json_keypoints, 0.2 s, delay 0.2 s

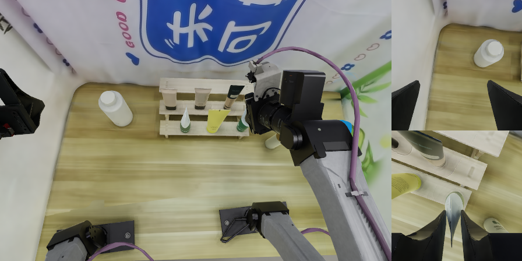R 275 -224 157, 62 14 -77, 25 -97 3, 18. L 275 271 315, 83 -1 -55, -1 -100 1, 87. Camera 85 -20 663, 31 -9 -95, -11 -99 6
{"right": {"points": [200.7, -241.0, 249.3, 270.0, -205.9, 155.9, 279.7, -242.9, 157.1]}, "left": {"points": [175.1, 272.9, 381.7, 274.8, 218.0, 316.0, 275.4, 324.9, 314.6]}}

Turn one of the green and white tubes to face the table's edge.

{"right": {"points": [247.8, -292.0, 259.3, 282.7, -225.1, 165.4, 300.3, -234.4, 167.5]}, "left": {"points": [175.1, 272.9, 381.8, 274.8, 217.9, 316.2, 275.5, 324.9, 314.9]}}
